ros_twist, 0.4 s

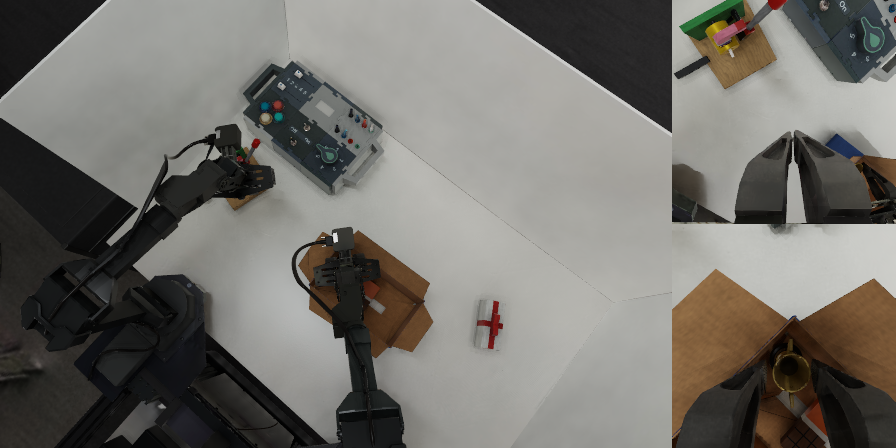R 357 48 100, 34 33 -88, 73 -68 3, 37. L 331 295 253, 26 0 -97, 68 -71 18, 0. Camera 205 -39 1269, 17 13 -98, 64 -77 1

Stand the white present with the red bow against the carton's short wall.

right_twist: {linear: {x: -0.003, y: -0.003, z: 0.111}, angular: {x: -0.01, y: 0.00, z: 0.00}}
right_gripper: {position: 0.038}
left_twist: {linear: {x: 0.000, y: 0.000, z: 0.000}, angular: {x: 0.00, y: 0.00, z: 0.00}}
left_gripper: {position: 0.000}
